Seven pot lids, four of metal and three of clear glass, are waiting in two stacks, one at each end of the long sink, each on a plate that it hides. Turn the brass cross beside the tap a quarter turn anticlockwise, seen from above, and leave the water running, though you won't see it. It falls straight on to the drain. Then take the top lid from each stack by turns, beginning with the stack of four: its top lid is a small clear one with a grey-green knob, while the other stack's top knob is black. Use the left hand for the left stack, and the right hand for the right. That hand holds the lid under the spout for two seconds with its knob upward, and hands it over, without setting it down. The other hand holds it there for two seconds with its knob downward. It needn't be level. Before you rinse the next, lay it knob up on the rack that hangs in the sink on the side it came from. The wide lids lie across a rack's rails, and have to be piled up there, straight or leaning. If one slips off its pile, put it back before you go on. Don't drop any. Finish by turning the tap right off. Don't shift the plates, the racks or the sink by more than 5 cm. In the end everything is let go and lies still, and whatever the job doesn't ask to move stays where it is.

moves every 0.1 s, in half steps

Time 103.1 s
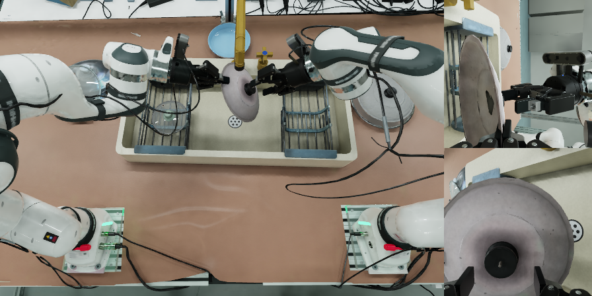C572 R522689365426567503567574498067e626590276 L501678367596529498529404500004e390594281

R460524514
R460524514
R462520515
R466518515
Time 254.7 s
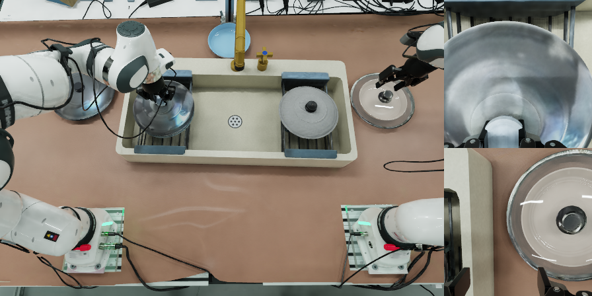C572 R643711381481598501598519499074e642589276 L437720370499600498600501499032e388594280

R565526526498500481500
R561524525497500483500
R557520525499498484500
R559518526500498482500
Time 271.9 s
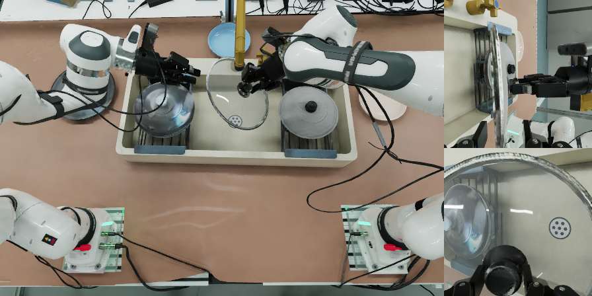C572 R514690366442581497581558499046e622592283 L478672366591541497541409500042e381590269

R516500503500500518490 L585536512
R513498500502502510490 L584534518
R508494497 L577528525503498495500
R503490495 L569524526503498495500
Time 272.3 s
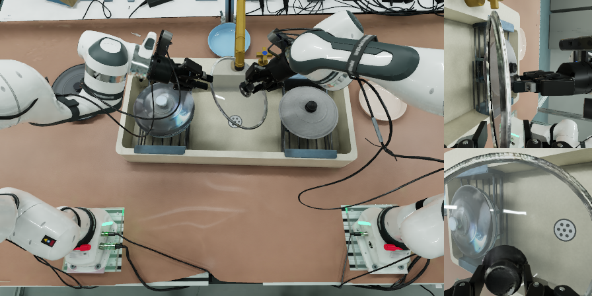C572 R515691367437577497578563499046e622592283 L487677364591542496542409502042e384591272

R503490495 L553516527504498495500
R503490495 L538510527504498495500
R503492495 L530504525505498494500
R503496495 L525502523505496494500
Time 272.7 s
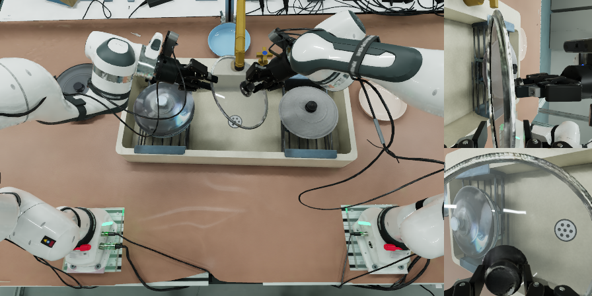C572 R516690367437577498577563500046e623592282 L490678365591542496542409502042e386592274

L523502522505496494500
L523504522505498494500
L521506517503498495460
R497502501 L516506514502500496460
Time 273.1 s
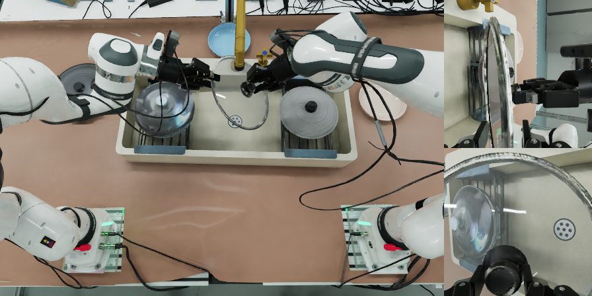C572 R516690366437577498577563500046e623592281 L492678366592540498540408500033e387592275

R496500503 L508504511501500498460
R496500503 L501500507500500500475
R495498502 L494502504499500502490
R491494500 L488504501499500502495
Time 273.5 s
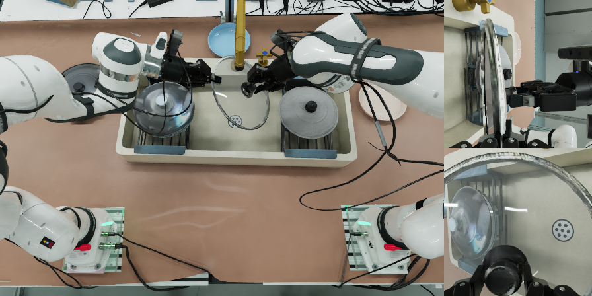C572 R517690367437578499578563499046e623592281 L494678367592539498539408500005e388593277

R491494500 L488504501
R491494500 L488504501
R491494500 L490504502
R493496501 L491504500
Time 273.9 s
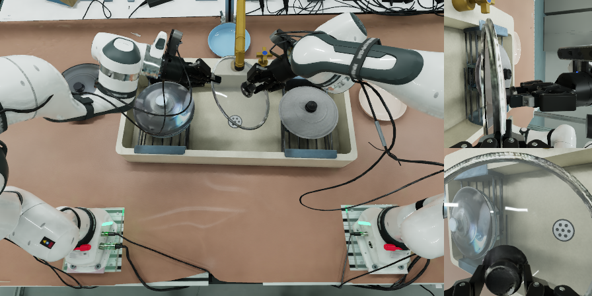C572 R517690367437578499578563499046e623592281 L494678367592539498539408500005e388593277

R494496499 L491506500
R494498499 L492506498
R496498498 L494506499
R496498498 L495506497
